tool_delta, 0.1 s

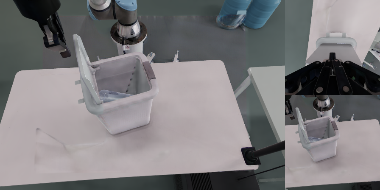R -193 349 306, 3 100 -9, -30 10 95, 1. Camera 858, 0 89 47, 100 1 0

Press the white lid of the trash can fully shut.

R492500519497500499499
